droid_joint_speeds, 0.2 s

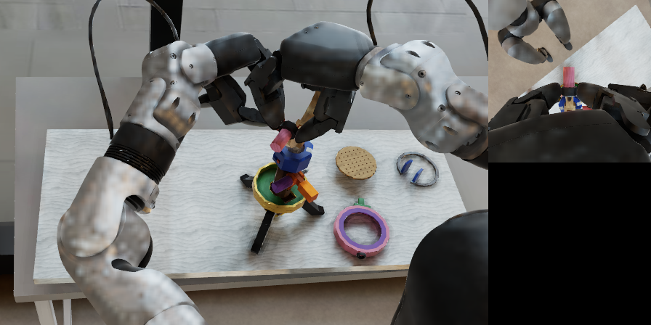R joints -97 -37 63 -2 9 37 35, 300 47 284, -24 16 -96, 59 81 -1, 18, tips -19 86 122, -17 111 114, -53 60 56. L joints -66 43 -40 22 -17 21 -40, 360 54 233, -38 -60 -70, 84 -54 1, 10, tips 1 73 125, 0 90 128, 42 40 58. Camera -135 202 780, 61 -16 -78, -8 -99 14

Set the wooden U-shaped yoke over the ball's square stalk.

[0.00, 0.00, 0.00, 0.00, 0.00, 0.00, 0.00, 1.00, 0.000, 0.000, 0.000, 0.000, 0.000, 0.000, 0.000, 0.000, 0.000, -0.08, -0.03, -0.05, 0.06, 0.06, -0.09, -0.06, 1.00, 0.000, 0.000, 0.000, 0.000, 0.000, 0.000, 0.000, 0.000, 0.000]
